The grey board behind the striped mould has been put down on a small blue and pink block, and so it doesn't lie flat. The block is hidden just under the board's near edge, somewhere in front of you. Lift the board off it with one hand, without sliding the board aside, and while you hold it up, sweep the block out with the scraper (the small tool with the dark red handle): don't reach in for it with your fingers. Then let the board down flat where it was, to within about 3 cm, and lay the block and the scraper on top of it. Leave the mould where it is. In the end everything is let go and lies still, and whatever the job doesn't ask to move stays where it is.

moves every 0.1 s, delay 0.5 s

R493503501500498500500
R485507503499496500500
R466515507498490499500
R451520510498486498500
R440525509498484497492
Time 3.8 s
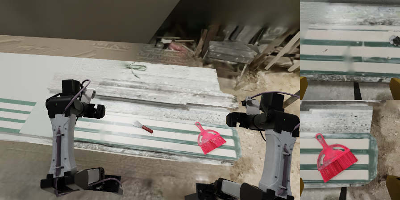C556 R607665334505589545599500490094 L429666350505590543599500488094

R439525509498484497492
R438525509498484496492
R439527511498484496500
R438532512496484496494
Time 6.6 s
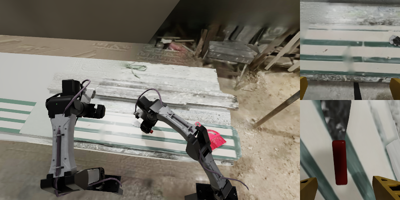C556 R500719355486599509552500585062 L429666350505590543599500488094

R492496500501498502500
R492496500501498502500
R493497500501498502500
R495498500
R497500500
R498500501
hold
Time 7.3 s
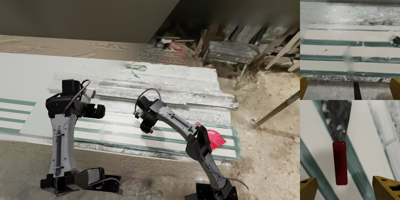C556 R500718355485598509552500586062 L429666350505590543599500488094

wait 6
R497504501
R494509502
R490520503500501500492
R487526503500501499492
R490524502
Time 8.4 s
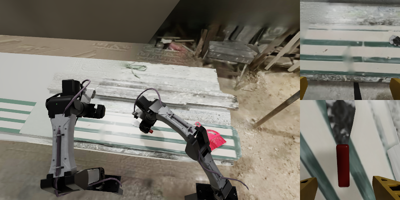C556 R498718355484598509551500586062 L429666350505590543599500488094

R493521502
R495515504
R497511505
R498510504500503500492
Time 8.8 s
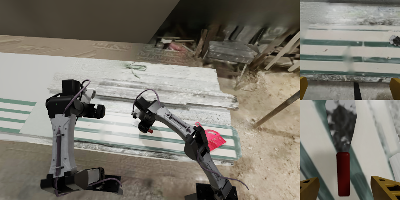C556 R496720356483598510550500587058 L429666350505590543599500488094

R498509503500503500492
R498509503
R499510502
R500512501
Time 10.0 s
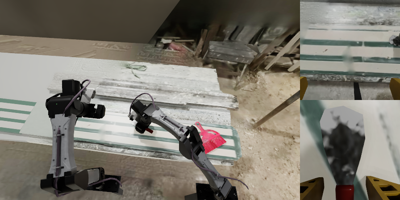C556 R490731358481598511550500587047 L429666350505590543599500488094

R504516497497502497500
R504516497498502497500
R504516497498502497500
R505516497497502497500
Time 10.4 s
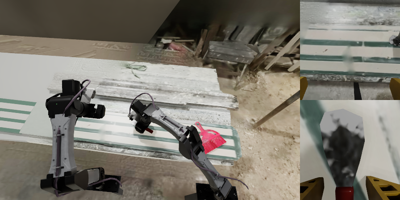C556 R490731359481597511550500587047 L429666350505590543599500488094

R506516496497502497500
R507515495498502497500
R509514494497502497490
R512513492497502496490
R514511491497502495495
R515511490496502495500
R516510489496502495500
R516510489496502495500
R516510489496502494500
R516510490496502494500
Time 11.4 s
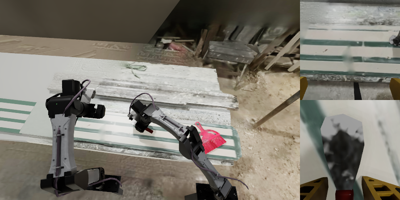C556 R489731359479597512549500587037 L429666350505590543599500488094

R515510490496502494500
R515510490496502494500
R515510490496502494500
R515510490496502494500
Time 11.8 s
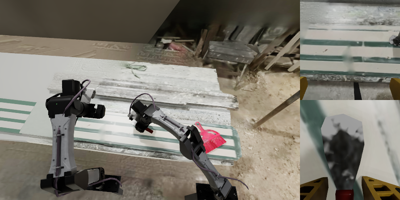C556 R489731359478597513549499587037 L429666350505590543599500488094

R515510490496502494500
R513509491496502495500
R512509491496501495500
R512509492496501495500
R514506490496501495495
R515502489496501495495
R516499488496501495495
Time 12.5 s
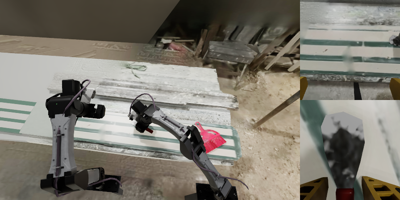C556 R489731359478597513550500587037 L429666350505590543599500488094

R516496489496501495500
R514496491497501496500
R510496494498501497500
R509496495
R509496496
R509496496
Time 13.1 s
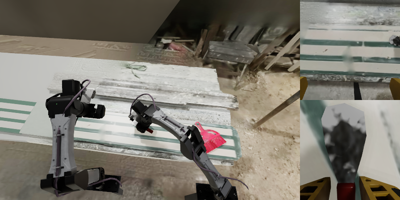C556 R491731358481597511550500587031 L429666350505590543599500488094

R508496496
R509496496
R508496496
R509496496
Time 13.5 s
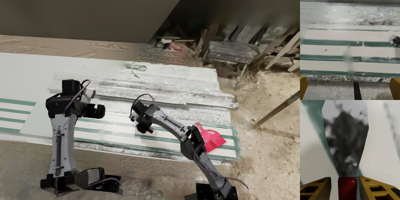C556 R492731357482598510550500587030 L429666350505590543599500488094

R508496496
R509496496
R509496496
R508496496
R509496496
R508496496
R508496496
R508496496
R508496496
R508496496
R508496496
R508496496
R507496498
R505496499
R502496500
R502496501
R501496501
R501496501501501501470
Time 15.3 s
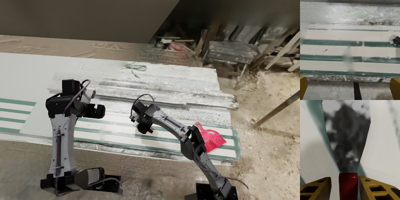C556 R493731356483598509550501587030 L429666350505590543599500488094

R501496501501501501470
R500496500500501501481
R500496500500501501481
R499496501500501501481
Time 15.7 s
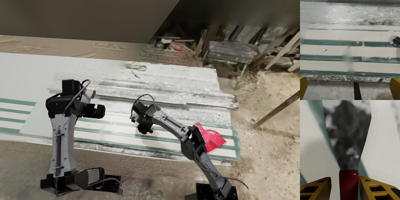C556 R494731355484598508550501587030 L429666350505590543599500488094

R500489501501501502490
R501482501501501503490
R507466499501505504490 L507504503503502500500
R512450499502509506490 L514508506505505500500
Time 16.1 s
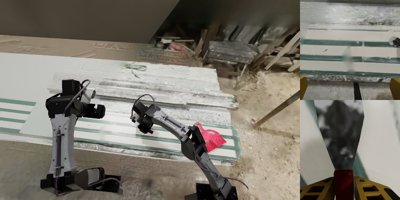C556 R494731355485599509550500587019 L429666350505590543599500488094

R518446505501524507490 L534519508511511498492
R524449511500538508490 L550526508516516497492
R531464515497550506490 L563533500518519494489
R535477515495557503490 L567538494517519492492
R535485513494561502490 L568541490515519490490
R534486513495563502490 L567543490514519489493
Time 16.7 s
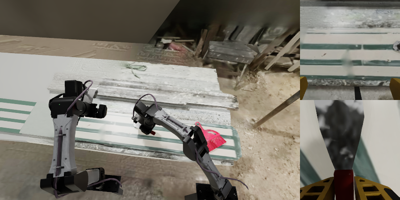C556 R498726352488599506554501584019 L432668353507588548599501484092

R535484513497564501490 L566543489512519488490
R536481514499564500490 L567543487511520488493
R536480512501564499490 L565541484509519488491
R535481512502565498490 L564541481508519488494
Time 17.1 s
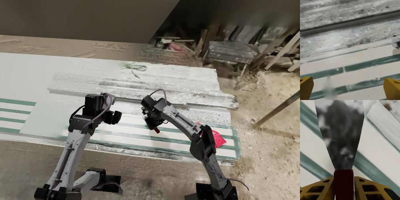C556 R508718353490599505586506552019 L453679357523573565592504462078

R535482510503563497490 L559542477505518489492
R535483510503562497490 L554543472504518491494
R528484509504550497490 L547537467503517491491
R521485509505539498490 L543533464503517491494
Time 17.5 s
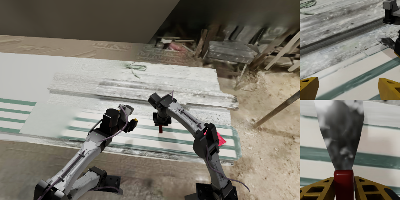C556 R519718354497600501600503492019 L477691356548553571581504442066

R512486508506525499490 L539527478500513494500
R507486507506514500490 L536523493497508498500
R505486507506508500490 L527514503497504499500
R505487507506505500490 L523498508500502497500
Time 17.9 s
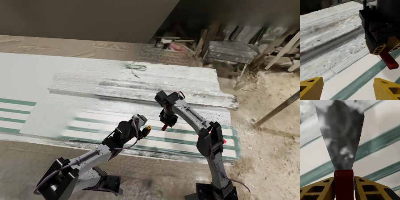C556 R529716354503600497578495438019 L498700351568534565568504427055

R505487507506503500490 L515490508501501496500
R505487507506502501490 L510491504501501497500
R504486508506502501490 L507492502
R504486508506502501490 L507492502
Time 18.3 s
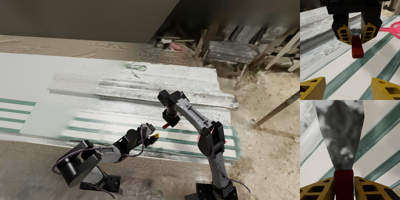C556 R531716355505600496561494421019 L509710344577529556558502419051

R503486509506502501490 L507492502
R503486509506502501490 L507492502
R503487509506502501490 L507492502
R503487509506502501490 L507492502
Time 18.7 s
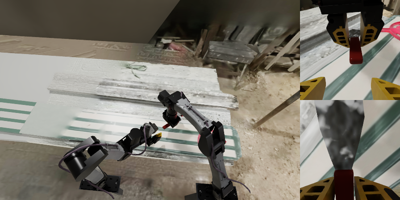C556 R532716354506600496559493420019 L513711346578529555557501418051

R503486509506502501490 L505494501
R503486509506502501490 L503497500
R503486509506502501490
R503486509506502501490
R503487509506501501490
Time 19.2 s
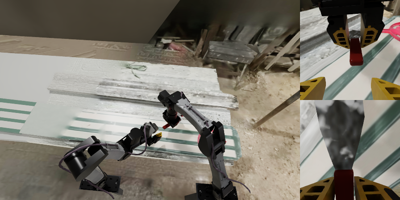C556 R532716354506600496559493419019 L513711346578529555557501418051

R502487509506501501490
R501490507505501501490
R501493506503501501490
R500494505
R500494506503500501490
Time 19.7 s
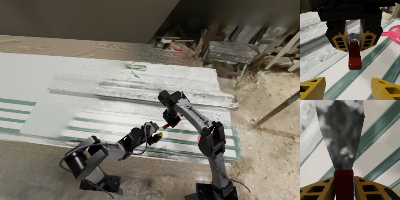C556 R532715354506600496558494419019 L514710346579527555557501418051

R499494506503500501490
R499494506503500501490
R499494506503500501490
R499494506503500501490
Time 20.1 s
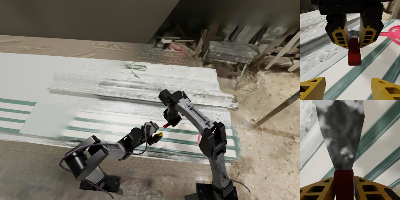C556 R533714355506600498558495419020 L515709346579527555557501418051

R499494506503500501490
R499494506503500501490
R499494506503500501490
R499496504502500501490 L503501501
R500498500500500500490 L506501503
L514504506
L520506509
L515506507
L512505508499499500494
L511504510500498500494
L512503511
L507504507
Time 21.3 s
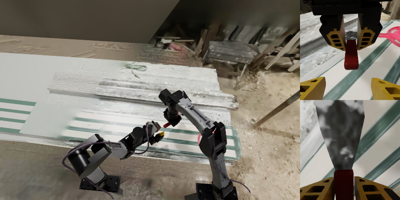C556 R533713355506600498558495419020 L518710347580527554556501417051

L505503506
L505502506
L505502507
L505502507
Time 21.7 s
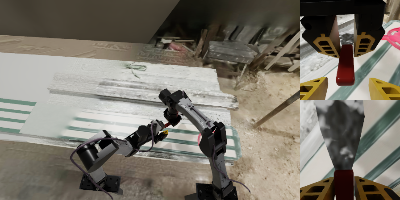C556 R533713355506600498558495419020 L523711349581527553555500416046

L503504506
L503504506
L503505506
L502503505
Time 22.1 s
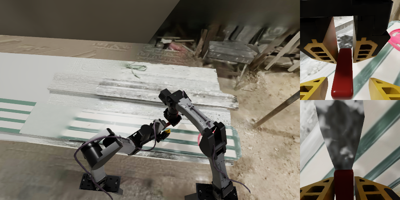C556 R533713355506600499558496419020 L527712351580526553555500417046

L499504503
L498504502499498501460
L498504501499498502460
L498504501499499502478
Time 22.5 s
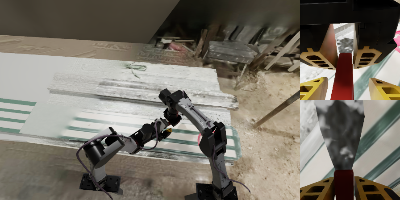C556 R533713355506600499558496419020 L529712353581526553555500417046

L498504500499499501482
L499504500499500501482
L498504500499500501482
L498504500
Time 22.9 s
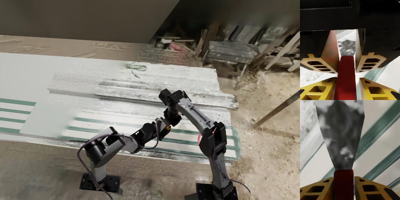C556 R533713355506600498558495419020 L529712354580525554556501417021

L498504500
L498505500
L498505501
L498505501
L498504500
L498504500
L498504501
L498505501
L498505500
L498505501
L498504501
L498504500
L498504501
L498504501
L498504501
L498505500
L498504500
L498504500
L498504501
L498504500
L498504500
L498504500
L498505500
L498504501
R500500500500500500536 L499502500
R500499500500500500536 L500500500500500500490
R500499500500500500526
hold
R502495500501500501500 L500498500
R504489500502501502500 L500498500
R512474503506503505500 L500498500
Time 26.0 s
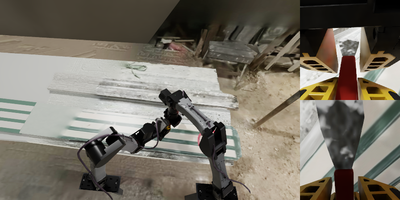C556 R533713355506600498558495419041 L529712354580526554556500417019

R520460506509506508500 L500498501
R536464520511510515500 L500498500
R548478532509512520500
R561496537507512522500
R565507536506510523500
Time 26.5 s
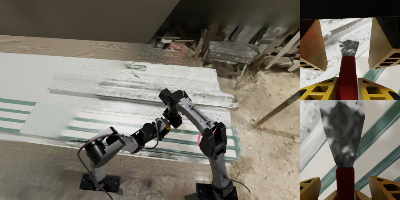C556 R533712355505600499557496418055 L529713354580526554556500417020

R564508529508506523500 L496498501500498500490
R562505526510504523500 L492499501499496501490
R563503520513502521500 L481499502497491504490
R563504518514501520500 L470499503495485506490
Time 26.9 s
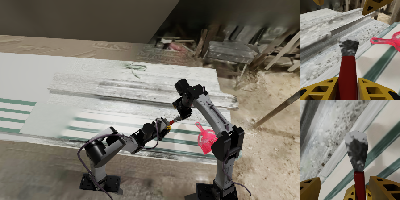C556 R546698367489598518543521412055 L529712354580526554556500417020

R564508510515500517500 L462493504495481506490
R565510508516499516500 L460489506496480505490
R566515500515499514507 L466491505497483504490
R566517497516498512507 L472494504499486503490
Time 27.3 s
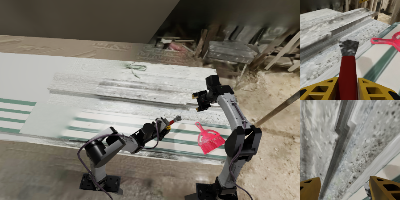C556 R572700383473590535521541411055 L529713354579528555557500418020

R566526490515498511506 L480497502500490502490
R565533486514498510500 L485499500500494501490
R564539478513498509505 L489500499500496501490
R562538472514498508500 L491499498
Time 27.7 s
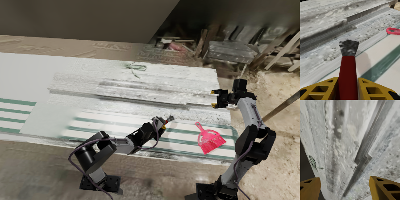C556 R600699391465575556506561421056 L520713355567539563569500427020

R555539472516498507500 L491499497
R548540475517498506500 L491499497
R531550484516497506500 L492498497
R518558491515496506500 L492498497
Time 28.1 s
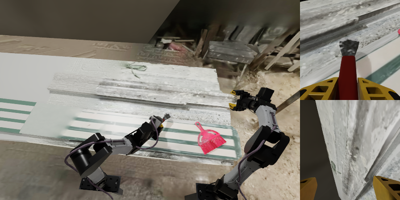C556 R629699390467559574498578437065 L516712356561540568574501433020

R501564496512495508500 L492498497
R489568498510494510500 L492498497
R481566494508494511500 L492498497
R476564490506494512500 L494498498
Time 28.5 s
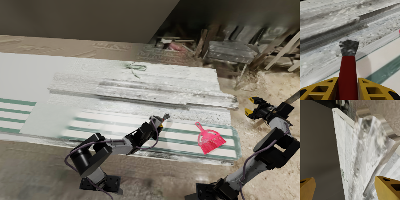C556 R655705384473541587497590457067 L516713356560540569575501434020

R475555488502494513500 L496500499
R477546488499494513500 L498501499
R480535490497495512500 L498502499
R483528491496496510500 L498502499
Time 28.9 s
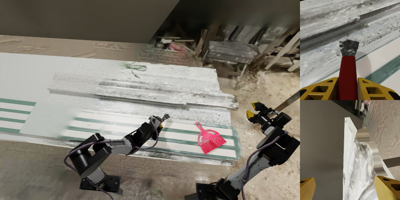C556 R662716386474522594506598479067 L515712356560540569575501434020

R485526492495496508500 L498501499
R486526492495496507500
R486526492496496506500
R486525492496497506500
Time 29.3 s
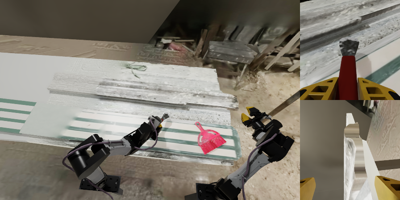C556 R659726385471512595503599489067 L514712356559540570576501435020

R487525492496497506500
R487525492496497506500
R487525492496497505500
R487525493496497505500
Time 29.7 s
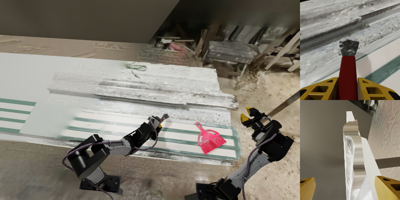C556 R658726385470511595501599488067 L514712356559540570576501435020

R487525492496497505500
R487525492496497505500
R487525492496497505500
R487525492496497505500
R487525492496497505500
R489522494497497504500
R493514496498498503500
R496505499
R498500500
hold
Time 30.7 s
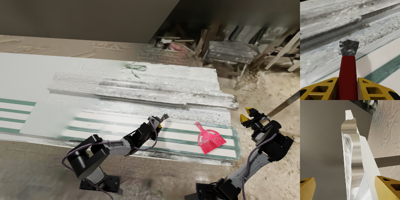C556 R657728384469512594499599487067 L514712355559540570576501435020

R498500500
hold
hold
hold
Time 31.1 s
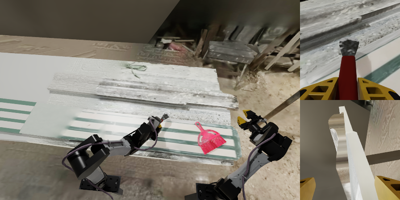C556 R655732383468513594495599485067 L514712355559540570576501435020

hold
R497500504
R495500509
R491501521
R490501532
R495499528
R500494528501503499492
R505492527501504498492
R505493527501504498500
R504494522501504499500
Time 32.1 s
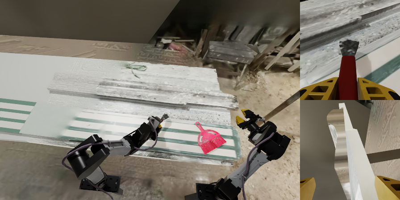C556 R652733385465513593496599484067 L514712355559540570576501435020

R504495519500503500493
R506496517500504500493
R506494518501503499500
R505494517501503499500
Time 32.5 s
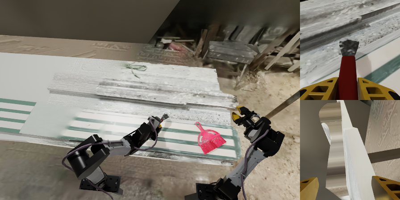C556 R648733392464513592496599484060 L514712355559540570576501435020

R504494517501503499500
R504495516500503500500
R505495516500503500500
R506495514500503500500
